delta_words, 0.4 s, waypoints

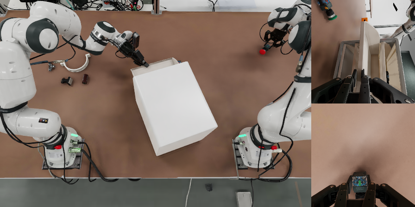R 788 1031 848, 1 100 0, 68 0 -73, 37. L -44 900 594, 75 19 -63, 13 -98 -14, 15. Camera 1063, 1 93 37, 100 -1 0

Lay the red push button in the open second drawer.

R left 1 up 79 near 2 tipaway 0 close 37 L left 9 down 3 away 22 tipnear 2 close 15
